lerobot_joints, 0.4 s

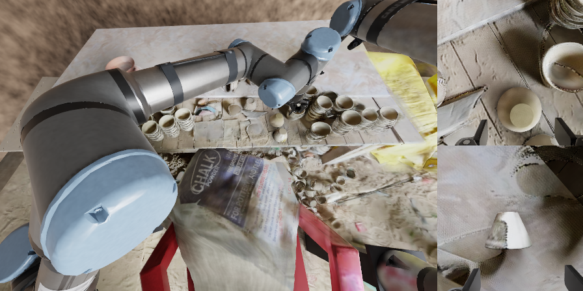R joints -69 -138 -55 -66 96 151, 826 -312 114, 13 16 -98, -76 64 0, 87. L joints -133 -143 -52 -65 94 -23, 555 -162 75, 18 -7 -98, -34 -94 1, 72. Camera 138 39 584, 40 10 -91, 11 -99 -6
{"right_j1.pos": -69.5, "right_j2.pos": -138.1, "right_j3.pos": -55.1, "right_j4.pos": -66.4, "right_j5.pos": 96.1, "right_j6.pos": 151.1, "right_grip.pos": 99, "left_j1.pos": -133.2, "left_j2.pos": -143.0, "left_j3.pos": -51.9, "left_j4.pos": -64.8, "left_j5.pos": 94.3, "left_j6.pos": -23.1, "left_grip.pos": 82}

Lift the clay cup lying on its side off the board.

{"right_j1.pos": -70.0, "right_j2.pos": -140.4, "right_j3.pos": -52.6, "right_j4.pos": -67.3, "right_j5.pos": 95.5, "right_j6.pos": 150.9, "right_grip.pos": 100, "left_j1.pos": -133.2, "left_j2.pos": -143.0, "left_j3.pos": -51.9, "left_j4.pos": -64.8, "left_j5.pos": 94.3, "left_j6.pos": -23.1, "left_grip.pos": 81}
